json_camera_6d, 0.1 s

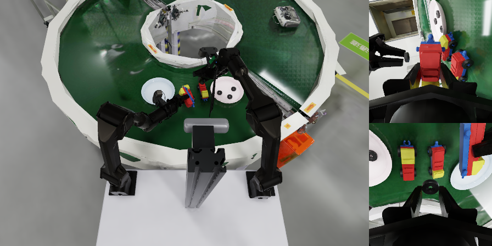R 85 -203 980, -34 18 92, -92 16 -37, 27. L 8 -118 999, 71 -49 50, -29 44 85, 31. Camera 936, 1 -47 -88
{"right": {"position": [0.085, -0.203, 0.980], "rotation": [0.212, 0.970, -0.116, -0.917, 0.157, -0.366], "gripper": 0.027}, "left": {"position": [0.008, -0.118, 0.999], "rotation": [0.638, 0.752, -0.165, -0.295, 0.436, 0.850], "gripper": 0.031}}

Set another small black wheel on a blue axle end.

{"right": {"position": [0.056, -0.193, 0.973], "rotation": [0.209, 0.970, -0.125, -0.905, 0.143, -0.400], "gripper": 0.015}, "left": {"position": [0.008, -0.118, 0.999], "rotation": [0.638, 0.752, -0.165, -0.294, 0.436, 0.851], "gripper": 0.015}}
